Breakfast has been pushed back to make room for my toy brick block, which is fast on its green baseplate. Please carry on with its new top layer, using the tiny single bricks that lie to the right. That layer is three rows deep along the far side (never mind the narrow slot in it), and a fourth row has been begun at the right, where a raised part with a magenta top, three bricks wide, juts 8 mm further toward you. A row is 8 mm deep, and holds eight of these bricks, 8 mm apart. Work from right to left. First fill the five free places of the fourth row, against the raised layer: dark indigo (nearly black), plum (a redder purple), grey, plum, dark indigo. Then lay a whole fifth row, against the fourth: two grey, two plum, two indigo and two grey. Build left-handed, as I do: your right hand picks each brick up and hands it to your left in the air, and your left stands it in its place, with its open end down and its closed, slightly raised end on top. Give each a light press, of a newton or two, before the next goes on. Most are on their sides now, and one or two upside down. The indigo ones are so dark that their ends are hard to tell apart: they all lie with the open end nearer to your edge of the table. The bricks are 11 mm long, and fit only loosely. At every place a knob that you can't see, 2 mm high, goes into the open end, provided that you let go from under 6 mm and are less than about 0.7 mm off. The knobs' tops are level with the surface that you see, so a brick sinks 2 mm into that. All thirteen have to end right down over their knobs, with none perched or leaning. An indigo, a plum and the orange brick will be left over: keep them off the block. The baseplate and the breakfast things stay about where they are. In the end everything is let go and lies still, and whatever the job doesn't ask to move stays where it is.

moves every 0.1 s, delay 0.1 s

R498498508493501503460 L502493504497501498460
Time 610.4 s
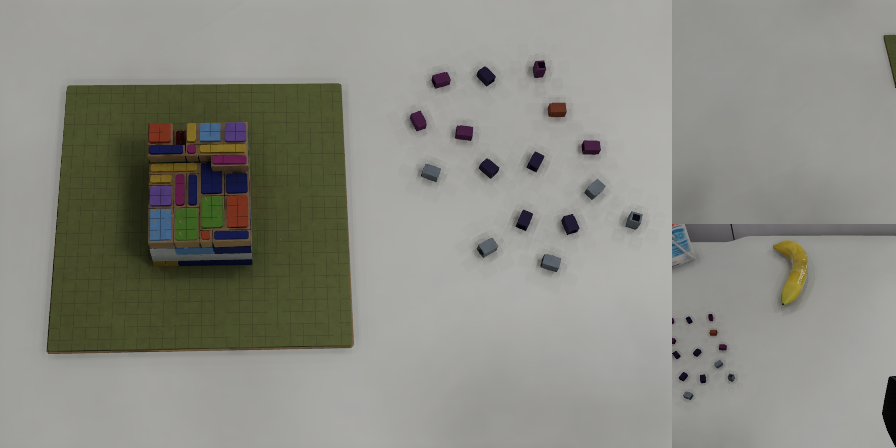C566 R580602288490549587600504509100 L426613278496561579600501505100

R495496516487502506460 L504486507494502496460
R491494530479504510460 L509476516490503494460
R488493539476505512460 L511470522487503492460
R483498549474507513462 L517470532484503491460
R480503555474509513479 L522471539483503491477
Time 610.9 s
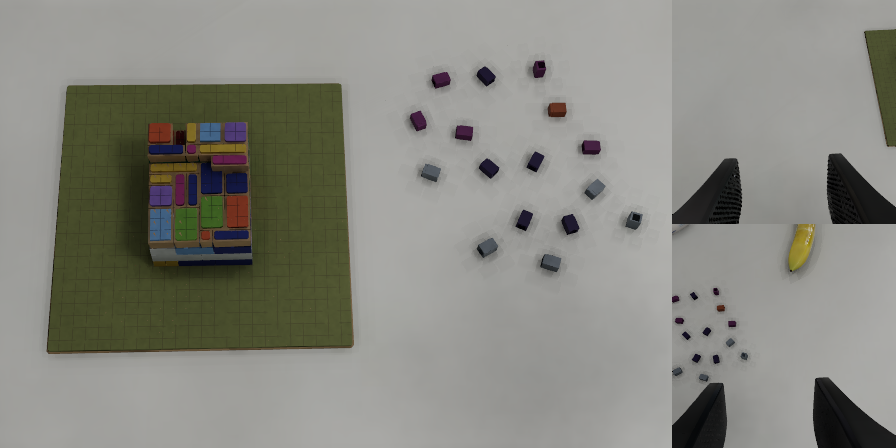C566 R577602297489568572599514503030 L429605283503570572600495501029

R477512559474511510494 L528478548481502492493
R477519561475512507500 L535483553480502492500
R475529559477512505500 L543494556480501494500
R473536556478512503500 L545502557480500497500
R472544551480511502500 L551513555480500499500
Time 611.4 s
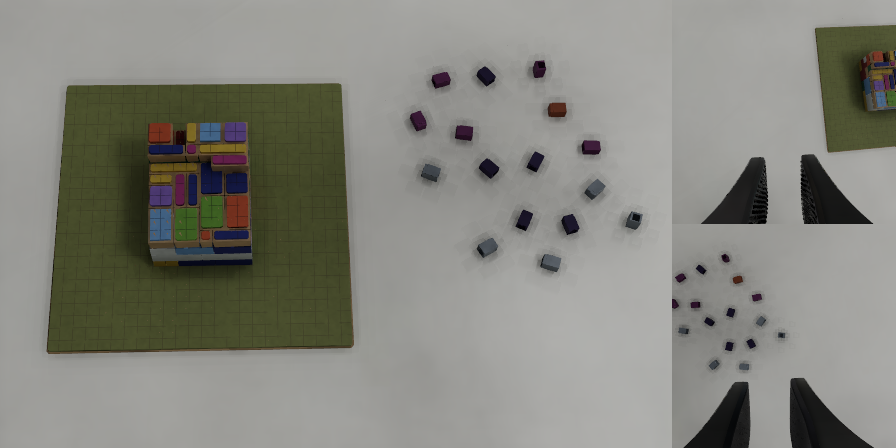C566 R567610318488590541596522480017 L441598304513586550599486499015

R472549547480511500500 L554521552481500500500
R474553541483511499500 L556531546482500501500
R474555535484510498500 L557536540483500502500
R477556528486510498500 L557542532485500503500
R479556524487509497500 L556546526485499504500
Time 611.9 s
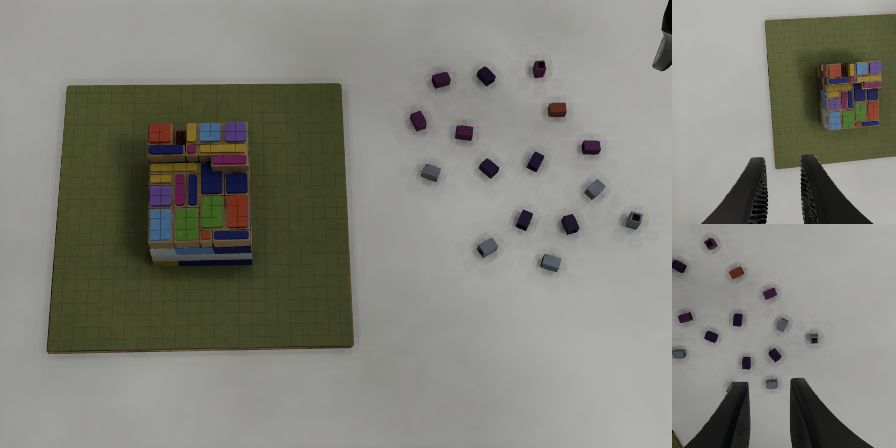C566 R555632333494599514591512461017 L462610325512596525599487502015

R481554518489508497500 L552550519487499505500
R483552514491507497500 L548551514488499505500
R486546509493505497500 L542550507489499506500
R488541507495504497500 L537548504491499506500
R492527505498502498500 L530544500492499505500
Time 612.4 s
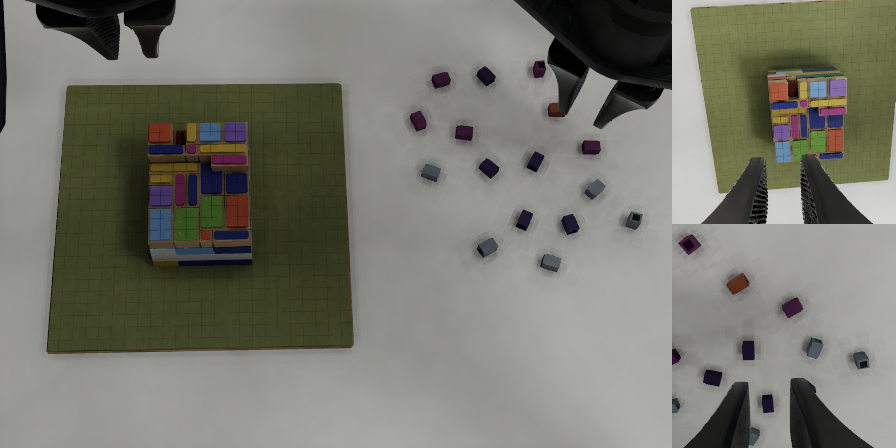C566 R548653338499600498587500451017 L482631332505600506600495503015

R495517505 L524541498493499505500
R498509505 L516533497495499504500
R499506504 L511527496496499503500
R500505503 L507515498
R500505502 L505507500
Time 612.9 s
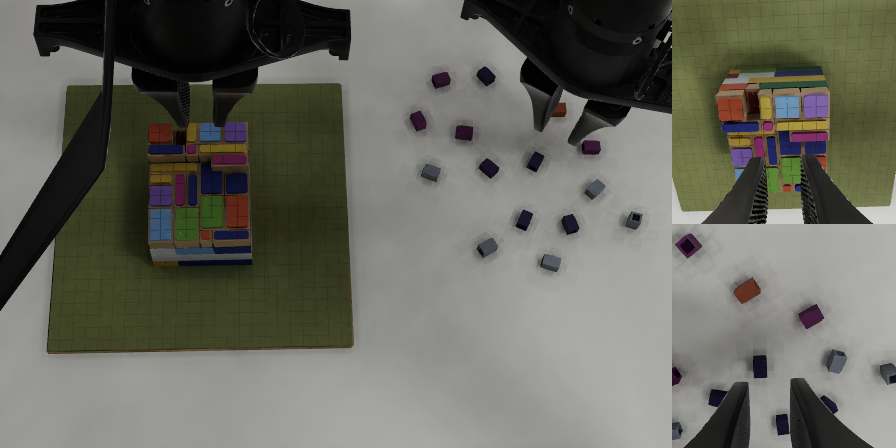C566 R546658338500600497586499449017 L489646331498600497600502503015

R501505502 L504502501
R501505502 L504500502
R501504501 L503500501
R501504501 L503500501
R501503501 L503500501
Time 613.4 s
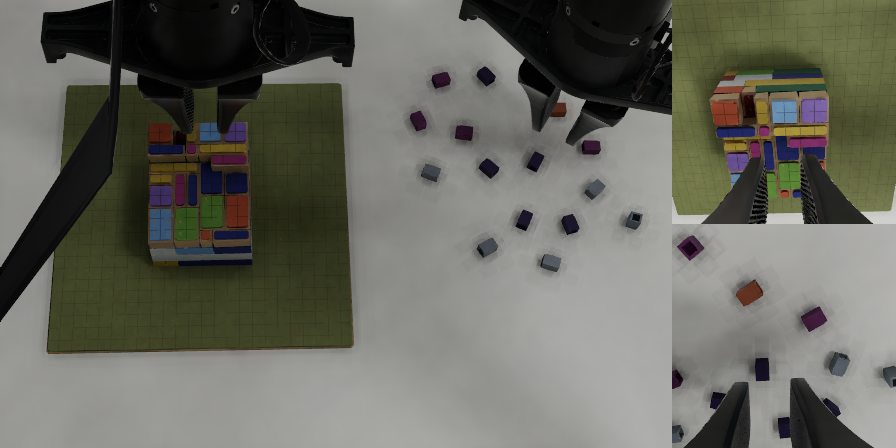C566 R546659338500600498586499450017 L489647331498600496600502504015

R501502501 L502500501
hold
hold
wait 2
R495504495500501501500
R490508490501501502500
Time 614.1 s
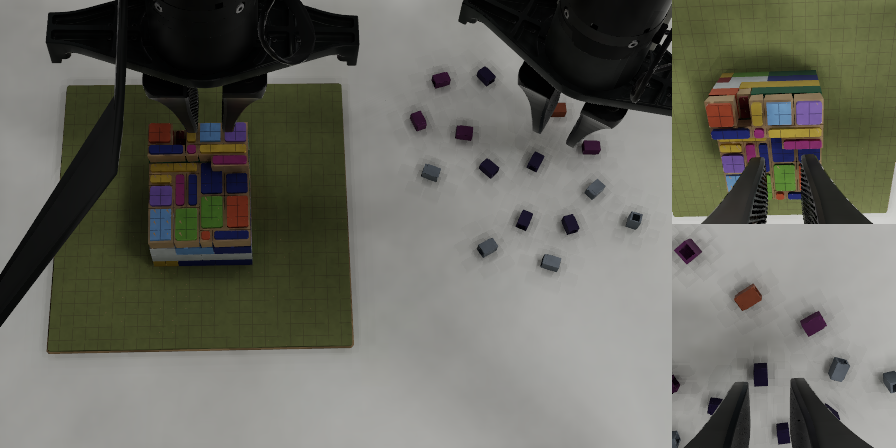C566 R546660339501600498587498450017 L490647331498600497600502504015

R488511486
R488512485
R492509490
R496508494
R500507496
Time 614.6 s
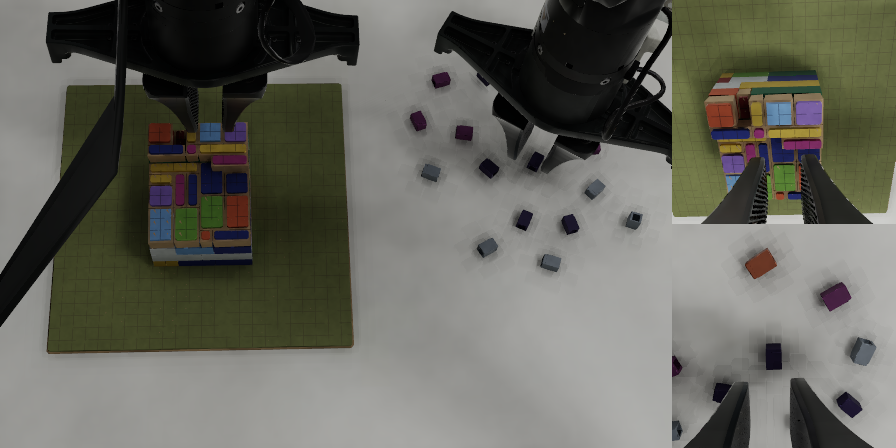C566 R542663335499600500587500450017 L490647331498600497600502504015

R501506496
R501505495
R501504496
R501504496
R501503496
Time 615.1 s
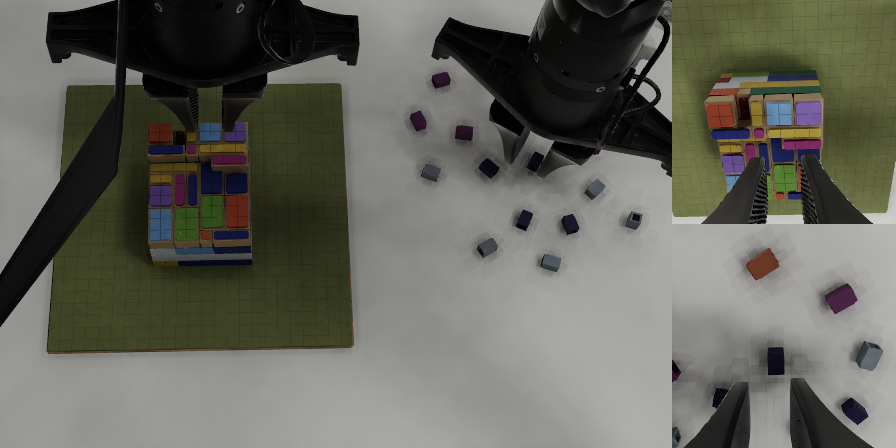C566 R542665335499600500586501450017 L490647331498600497600502504015

R501502496
R501502496
R501502496
R501502496
R500501497
hold
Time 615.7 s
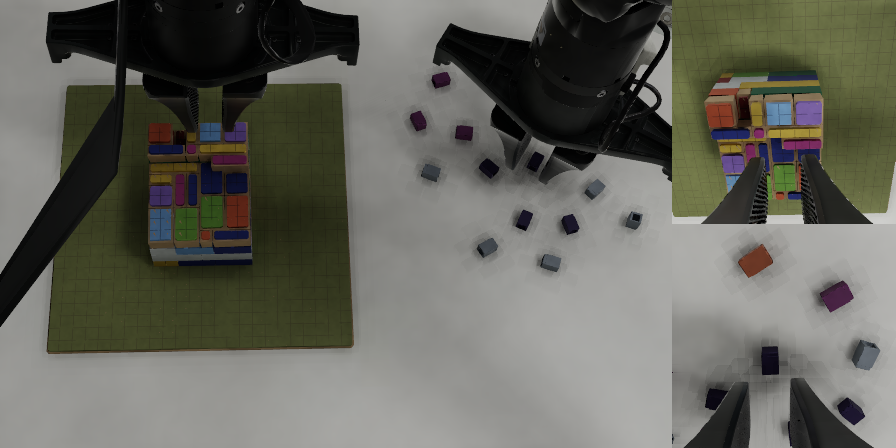C566 R543665334499600499586500450017 L490647331498600497600502504015

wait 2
R499501500
R499503499
R499505499
R499507499
R499508499
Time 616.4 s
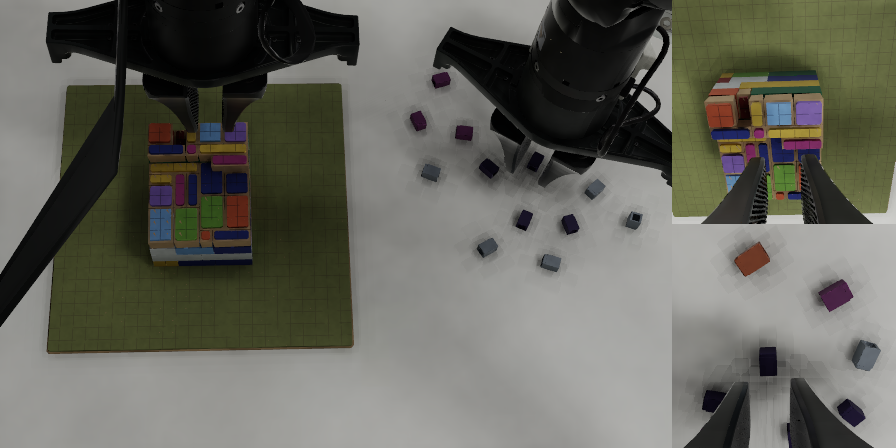C566 R543666334499600499586500449017 L490647331498600497600502504015

R499508499
R499507500
R499506500
R499504500
R499503500
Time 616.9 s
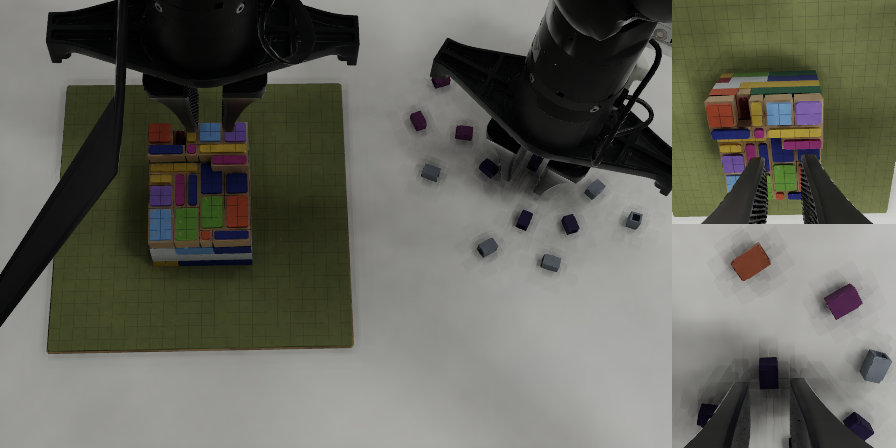C566 R542669334499600499586500449017 L490647331498600497600502504015

R500502499
hold
hold
hold
hold
R499500500501500500489
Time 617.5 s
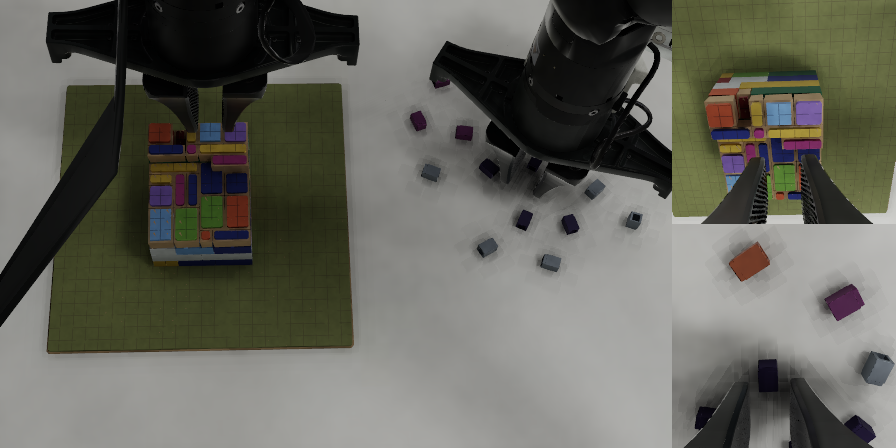C566 R542669334499600499586500449017 L490647331498600497600502504015

R500500500501500500489
hold
hold
hold
hold
R500500500500500500506
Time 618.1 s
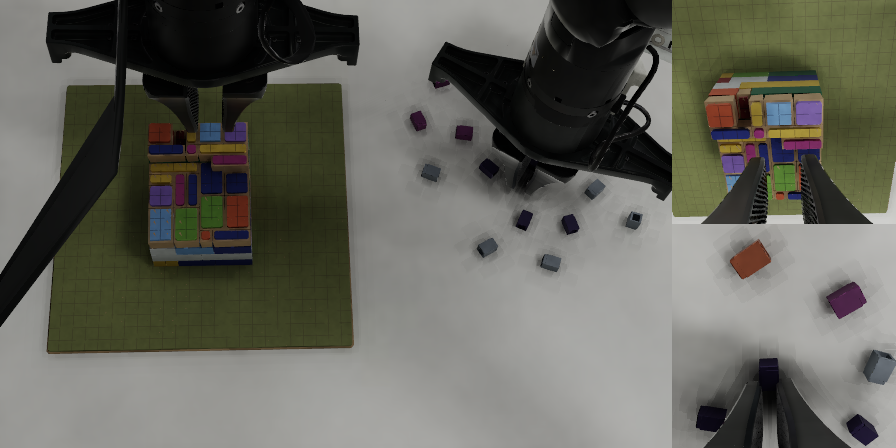C566 R542669334499600499586501449006 L490647331498600497600502504015

hold
R500498500
R500496500
R500490500
R500485500
R500480501
R500477501
R500479502
R499482503
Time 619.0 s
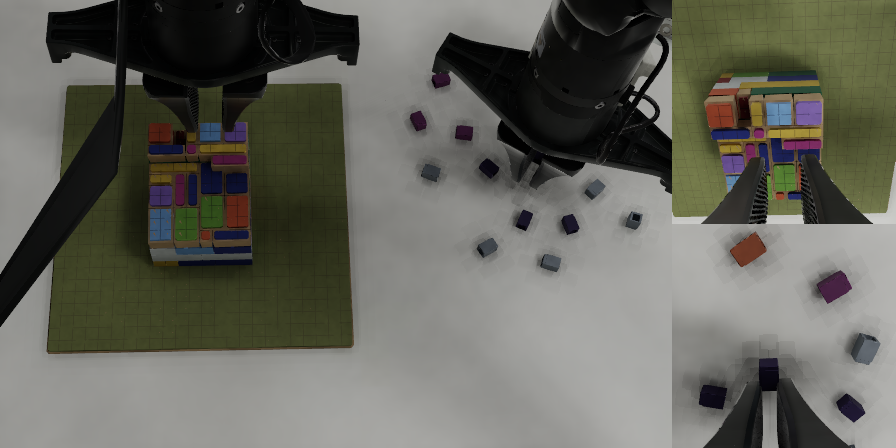C566 R542665333499600499586500449006 L490647331498600497600502504015

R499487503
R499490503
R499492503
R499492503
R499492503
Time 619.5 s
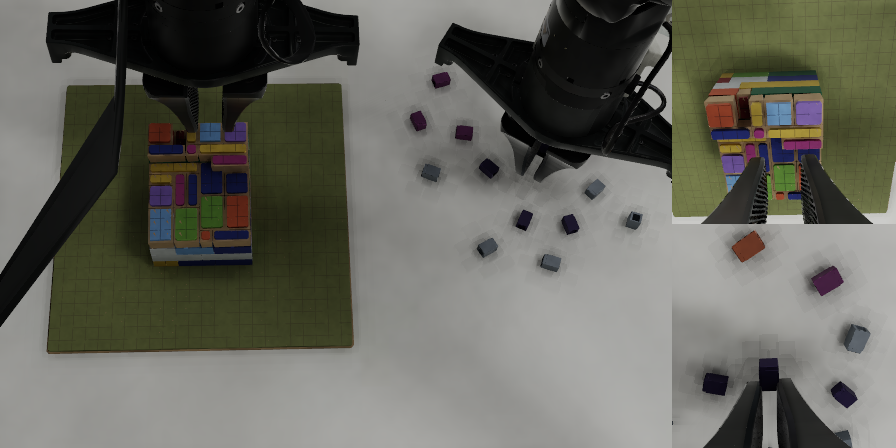C566 R542663333499600499586500449006 L490647331498600497600502504015

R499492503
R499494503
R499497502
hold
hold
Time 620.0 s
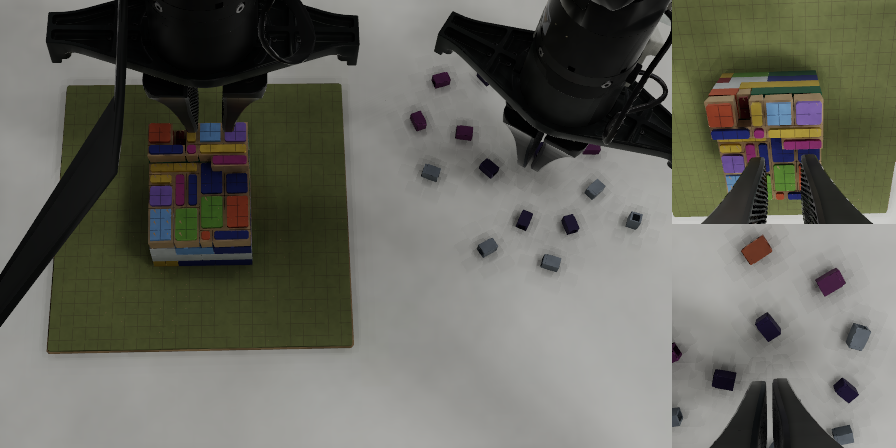C566 R542661334499600500586501449002 L490647331498600497600502504015

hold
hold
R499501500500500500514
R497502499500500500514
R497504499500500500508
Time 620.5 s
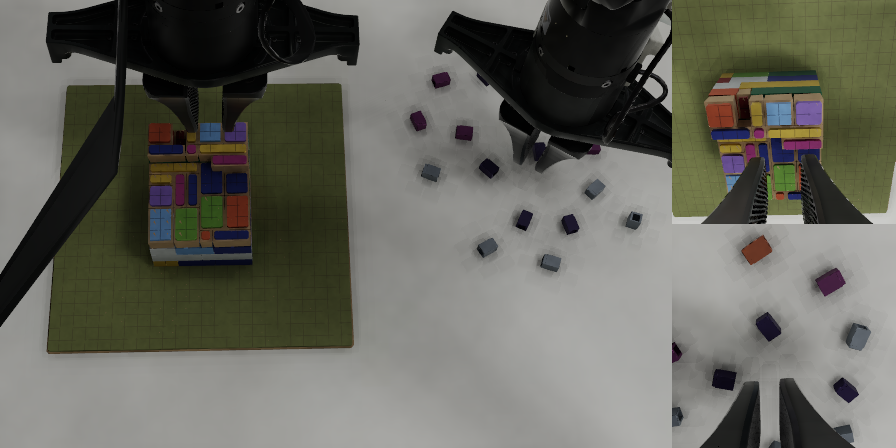C566 R542661334499600500586501449012 L490647331498600497600502504015

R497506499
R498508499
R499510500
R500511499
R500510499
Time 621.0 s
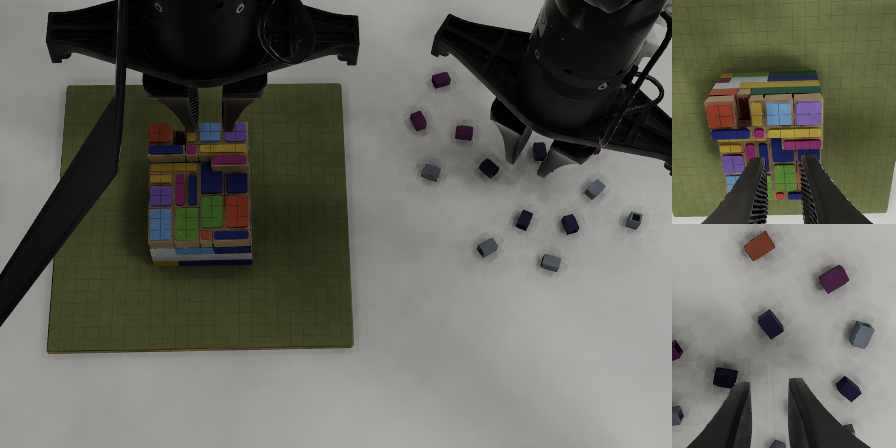C566 R542662334499600500586501449015 L490647331498600497600502504015

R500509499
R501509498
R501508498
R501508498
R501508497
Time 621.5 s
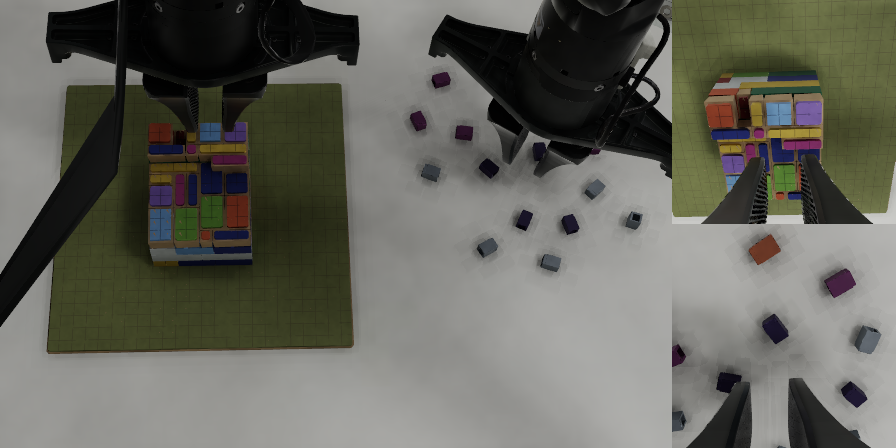C566 R541663334499600500586501449015 L490647331498600497600502504015

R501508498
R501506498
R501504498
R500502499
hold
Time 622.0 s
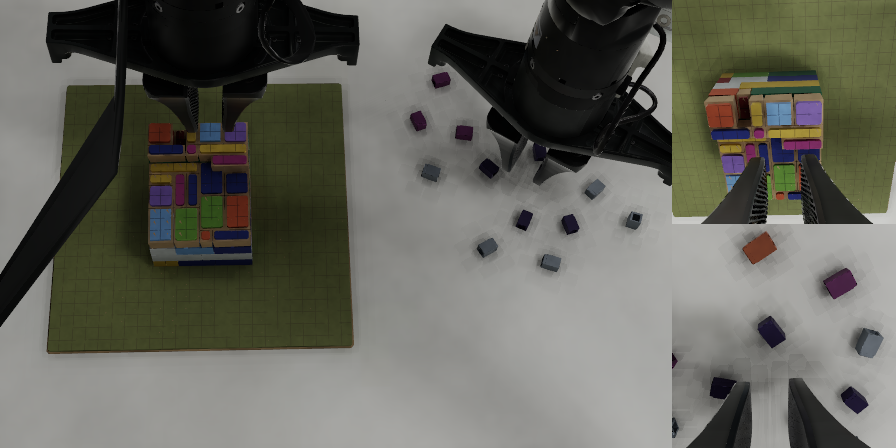C566 R542664334499600499586500449015 L490647331498600497600502504015

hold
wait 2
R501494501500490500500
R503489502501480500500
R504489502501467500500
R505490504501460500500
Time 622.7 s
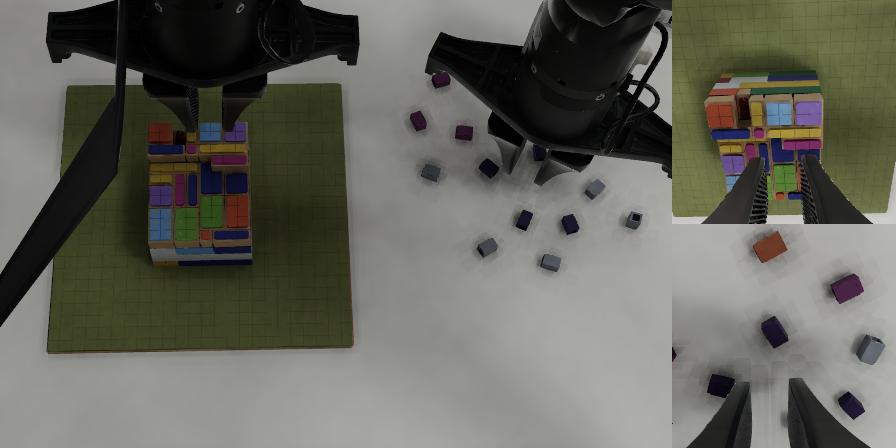C566 R541664334499600500592501460015 L490647331498600497600502504015

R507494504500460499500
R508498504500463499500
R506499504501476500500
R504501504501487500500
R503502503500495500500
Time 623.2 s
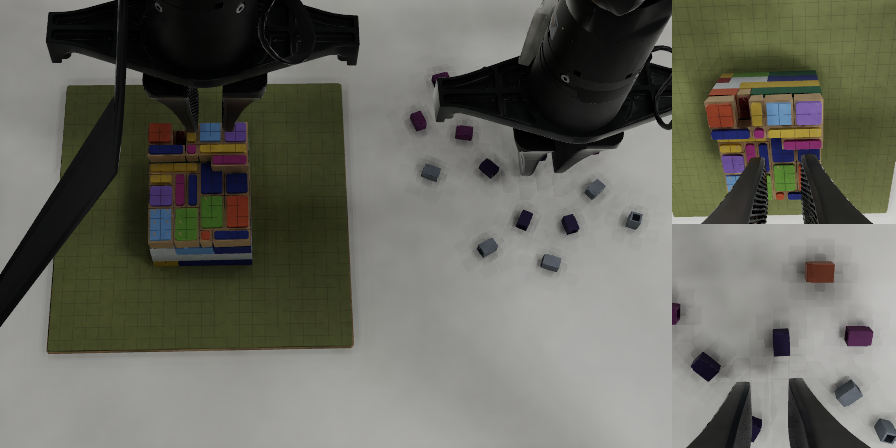C566 R543664334499600499600501505015 L490647331498600497600502504015

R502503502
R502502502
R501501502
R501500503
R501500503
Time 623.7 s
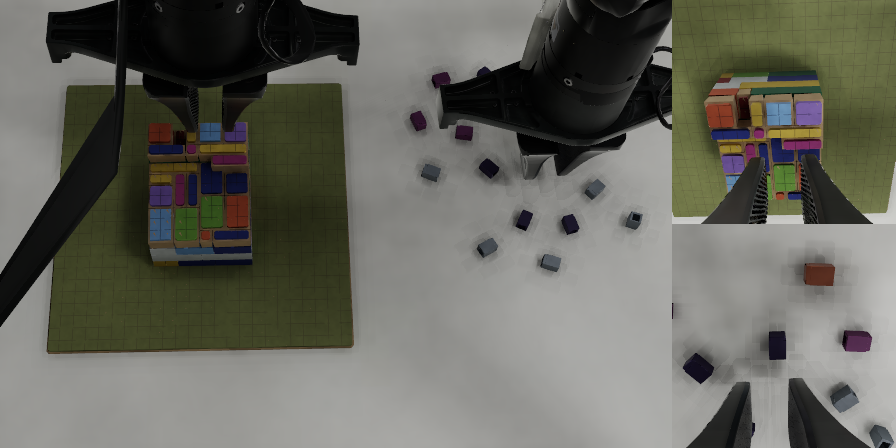C566 R544665334500600498600500507015 L490647331498600497600502504015

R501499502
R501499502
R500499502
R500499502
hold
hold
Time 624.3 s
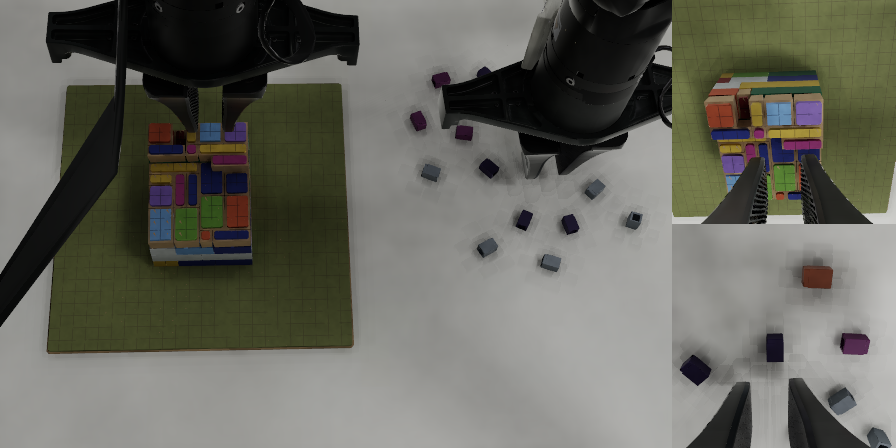C566 R544665335500600498600500508015 L490647331498600497600502504015

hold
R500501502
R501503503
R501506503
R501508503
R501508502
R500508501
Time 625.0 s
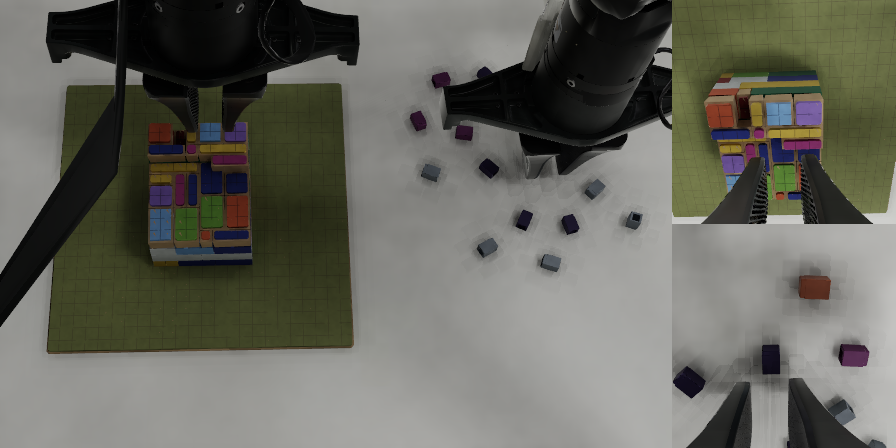C566 R545667335499600499600501508015 L490647331498600497600502504015

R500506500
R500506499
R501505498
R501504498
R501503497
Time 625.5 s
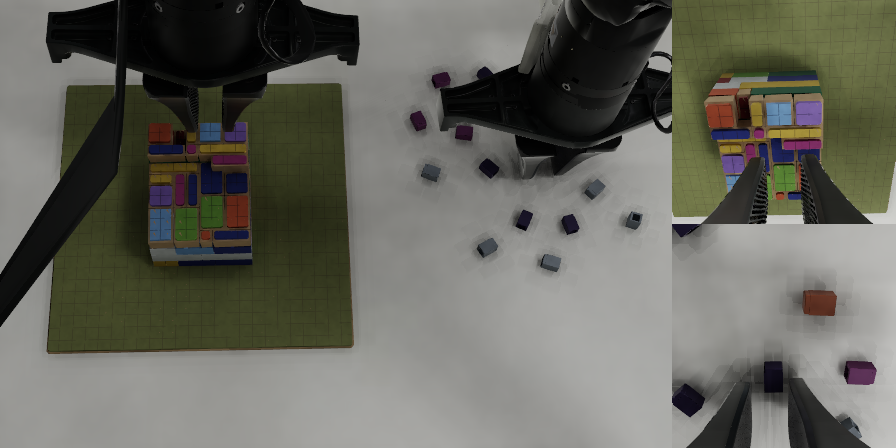C566 R544668336499600499600501508015 L490647331498600497600502504015

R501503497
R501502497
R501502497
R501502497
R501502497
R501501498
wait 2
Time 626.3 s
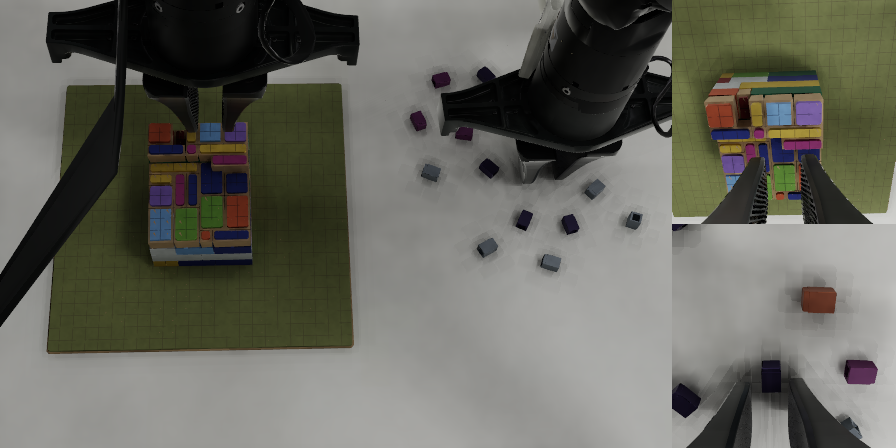C566 R545669336499600499600501508015 L490647331498600497600502504015

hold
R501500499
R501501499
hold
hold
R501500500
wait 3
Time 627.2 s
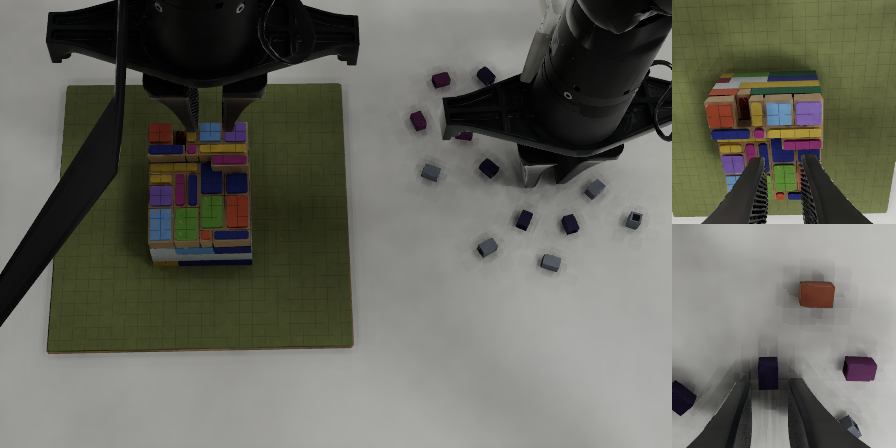C566 R545669335499600498600501508015 L490647331498600497600502504015

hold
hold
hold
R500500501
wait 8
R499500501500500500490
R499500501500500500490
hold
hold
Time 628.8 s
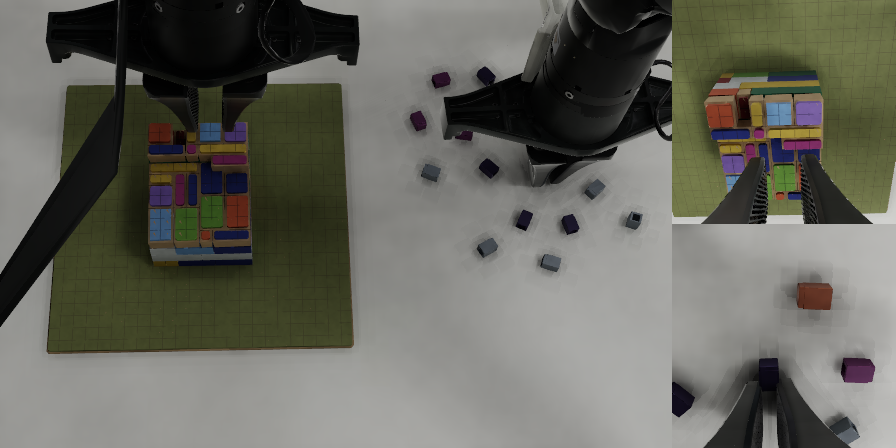C566 R545669335499600498600501508006 L490647331498600497600502504015

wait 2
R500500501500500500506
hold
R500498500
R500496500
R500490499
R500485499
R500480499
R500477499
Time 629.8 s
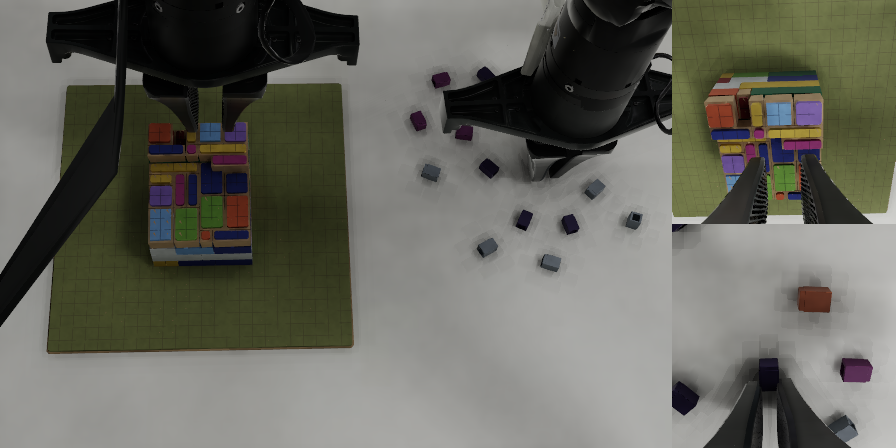C566 R545668336499600499600501508006 L490647331498600497600502504015

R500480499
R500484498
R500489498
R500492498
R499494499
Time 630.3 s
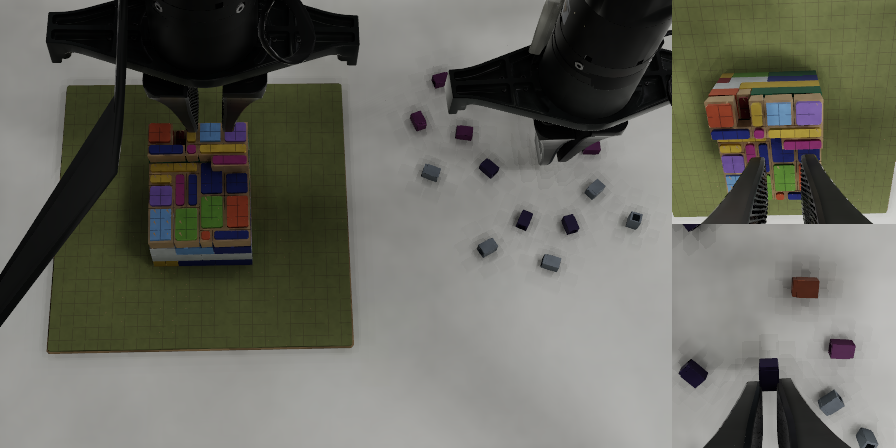C566 R545663336499600499600501507006 L490647331498600497600502504015

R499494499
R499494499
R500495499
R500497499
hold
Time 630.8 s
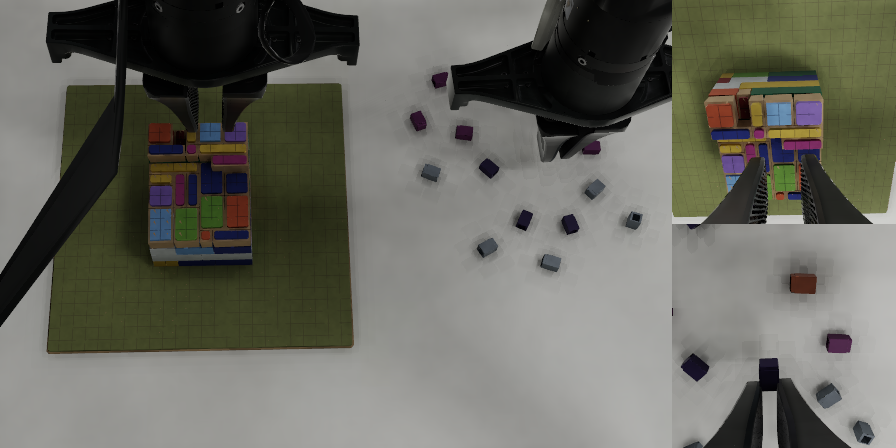C566 R545662336499600499600501507006 L490647331498600497600502504015

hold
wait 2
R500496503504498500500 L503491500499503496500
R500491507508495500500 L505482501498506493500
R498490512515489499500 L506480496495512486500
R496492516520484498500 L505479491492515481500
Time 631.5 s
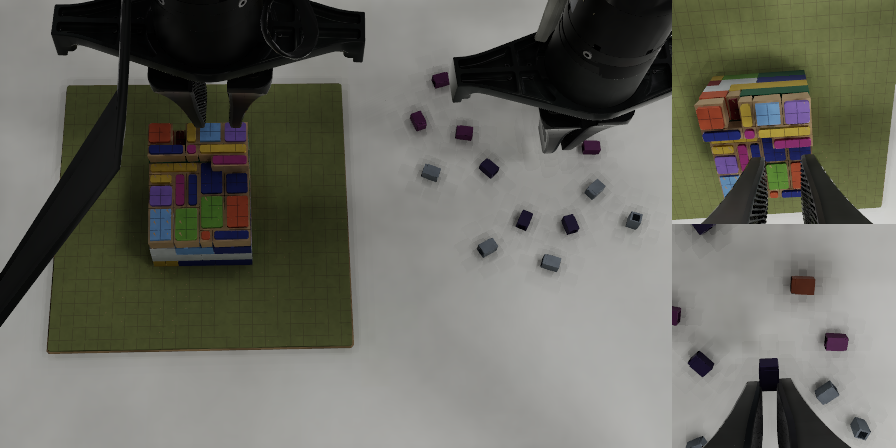C566 R545659337498600503600501509006 L491646332502600496600498499015

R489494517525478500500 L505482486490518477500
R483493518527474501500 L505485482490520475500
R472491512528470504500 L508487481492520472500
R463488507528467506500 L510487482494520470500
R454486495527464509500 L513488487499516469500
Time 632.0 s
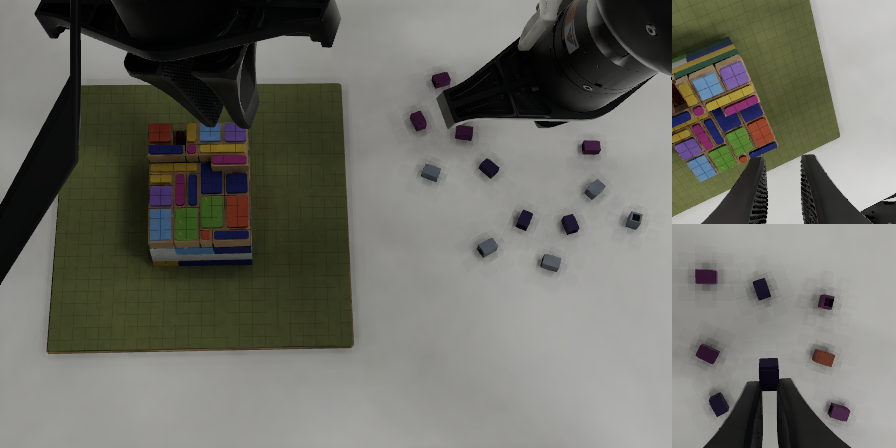C566 R539656342490594533592496538006 L494640327531593481591465478015

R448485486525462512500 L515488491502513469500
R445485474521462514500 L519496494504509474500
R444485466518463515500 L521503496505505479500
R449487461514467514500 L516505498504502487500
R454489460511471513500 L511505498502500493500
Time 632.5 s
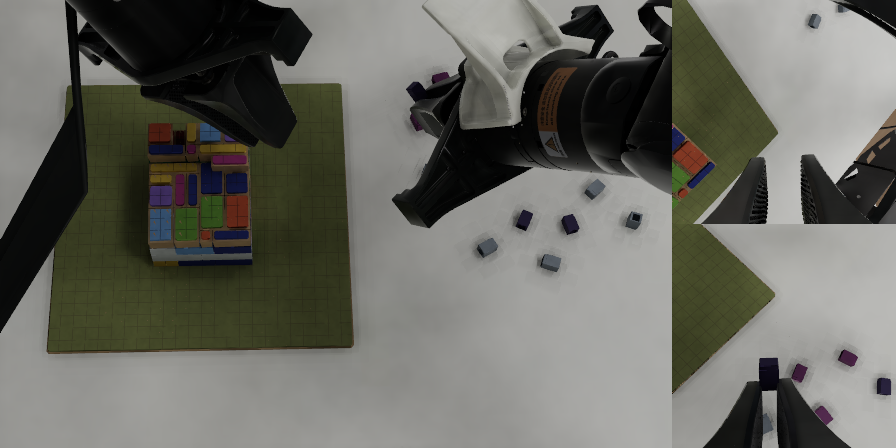C566 R521650334455577546565493576006 L500639324558578477569438463015

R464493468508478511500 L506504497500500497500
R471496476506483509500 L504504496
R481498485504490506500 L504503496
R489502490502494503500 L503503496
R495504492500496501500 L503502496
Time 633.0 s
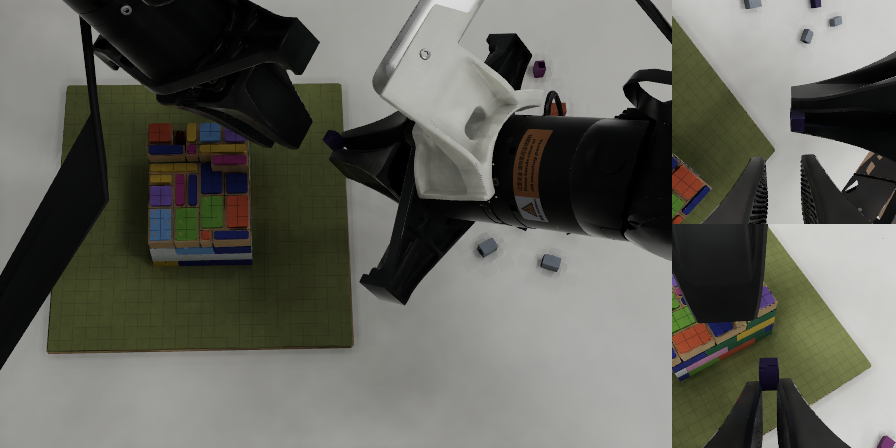C566 R509647325436566540546491588006 L501640325561577479567436462015

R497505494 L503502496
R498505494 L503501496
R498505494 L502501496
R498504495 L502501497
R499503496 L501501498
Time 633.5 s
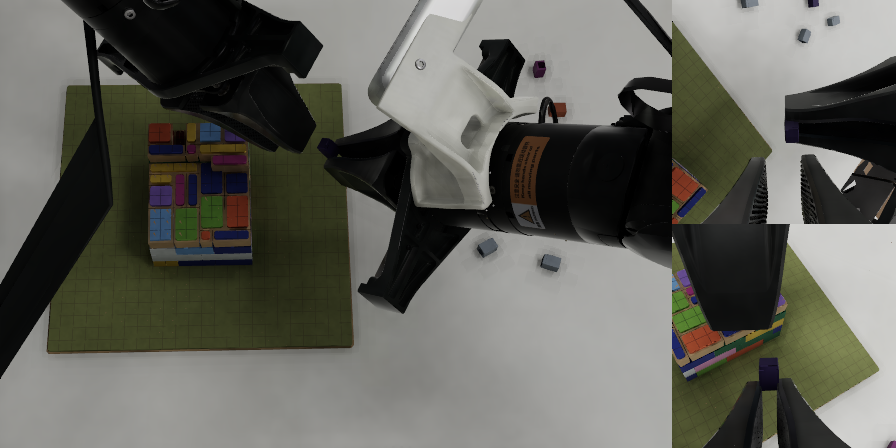C566 R509647324435565539544491589006 L502641324561576478567436462015

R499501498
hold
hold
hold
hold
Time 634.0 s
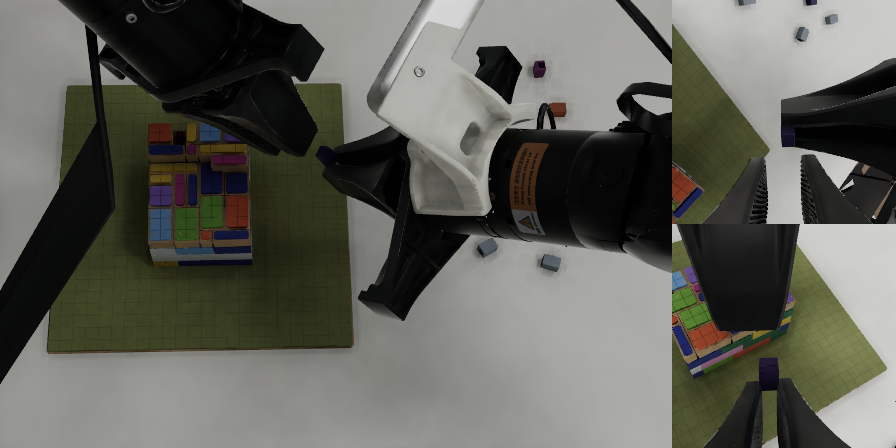C566 R508648323435565538544492590006 L502641324561576478566435463015

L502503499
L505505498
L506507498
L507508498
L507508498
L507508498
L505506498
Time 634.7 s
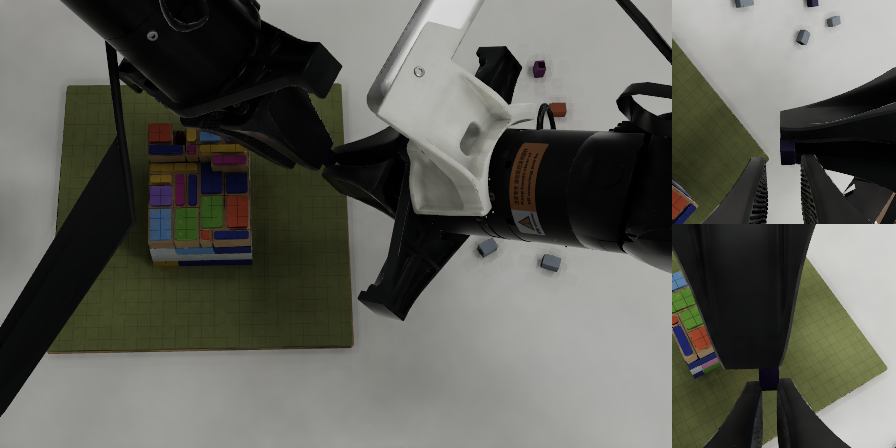C566 R508648323435565538544492590006 L505644323561576478566435462015

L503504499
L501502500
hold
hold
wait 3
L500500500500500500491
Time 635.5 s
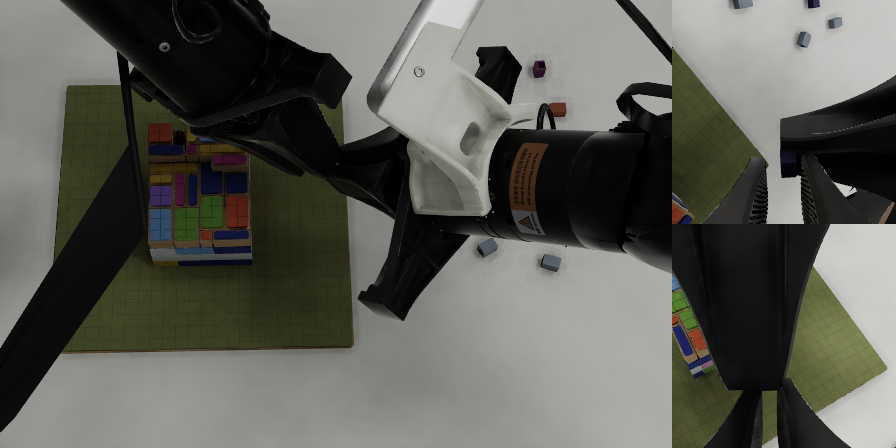C566 R508648323435565538544492590006 L506645323561576478566435462015

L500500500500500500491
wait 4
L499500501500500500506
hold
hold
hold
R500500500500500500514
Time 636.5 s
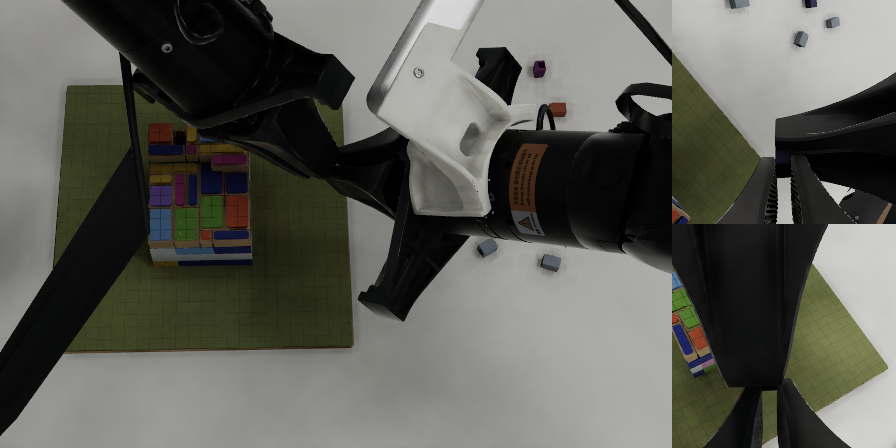C566 R509648323435566538544492590006 L506645322561576478566435463006

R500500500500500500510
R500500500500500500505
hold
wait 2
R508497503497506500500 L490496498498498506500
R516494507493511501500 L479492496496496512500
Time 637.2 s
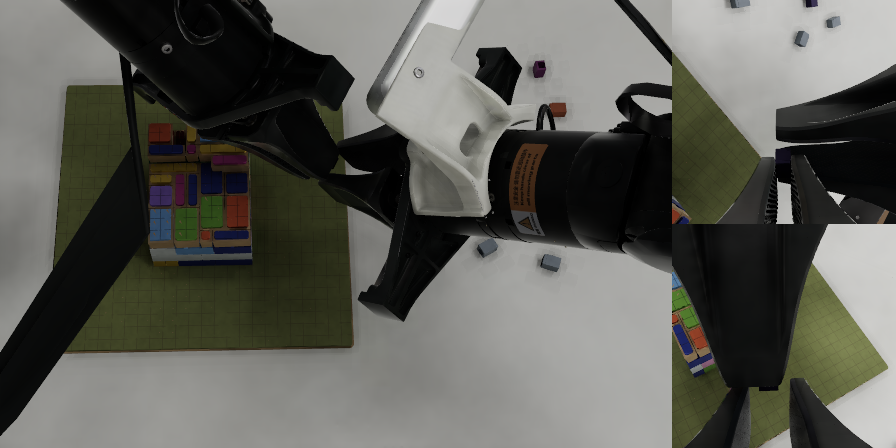C566 R509648323435566538544492589017 L506645322561576477566435463006

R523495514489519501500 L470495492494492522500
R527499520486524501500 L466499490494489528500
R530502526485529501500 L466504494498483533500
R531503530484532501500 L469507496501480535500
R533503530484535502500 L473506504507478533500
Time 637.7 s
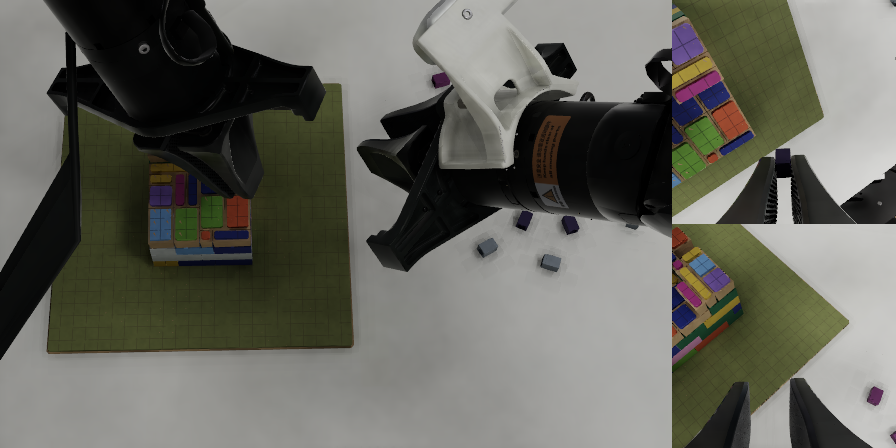C566 R516647329445571543566506575017 L494647319536591478589460478006

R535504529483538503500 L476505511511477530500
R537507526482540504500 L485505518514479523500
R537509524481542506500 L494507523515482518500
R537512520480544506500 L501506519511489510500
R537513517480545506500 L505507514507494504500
